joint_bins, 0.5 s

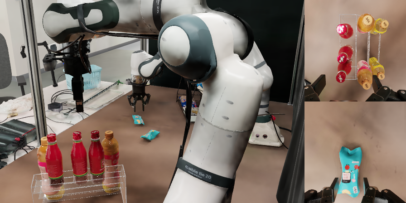R joints 9 33 -3 -101 1 134 55, 663 -459 86, 1 -1 -100, -77 -64 0, 48. L joints -6 -12 -15 -112 -2 100 -57, 461 343 414, 0 0 -100, 60 -80 0, 87. Camera -147 1107 777, 39 -85 -34, -91 -42 0

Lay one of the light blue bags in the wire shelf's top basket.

128 128 128 129 127 127 130 140 128 128 128 128 128 128 128 254
